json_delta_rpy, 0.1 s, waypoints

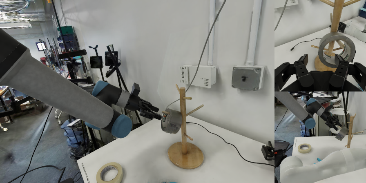R 634 109 227, 71 -44 -56, -53 -85 0, 65. Camera 274 -325 538, 50 81 -32, 82 -56 -14

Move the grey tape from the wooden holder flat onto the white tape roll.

{"arm": {"position": {"x": 16.5, "y": -11.3, "z": -10.0}, "rotation": {"roll": -2.8, "pitch": -3.7, "yaw": -0.1}, "grip": 0.53}}
